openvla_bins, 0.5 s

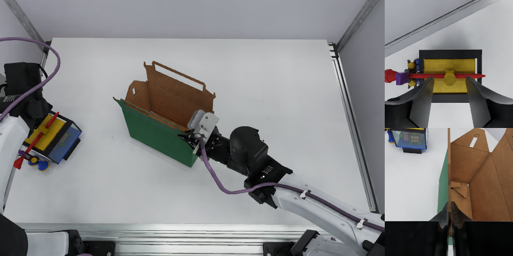R -24 19 698, -85 -37 37, 47 -85 24, 3. L -441 -22 758, -67 -1 75, 44 -81 38, 41. Camera 860, 0 -42 -91

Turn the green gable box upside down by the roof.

119 146 131 160 145 119 0 128 128 128 128 128 128 120
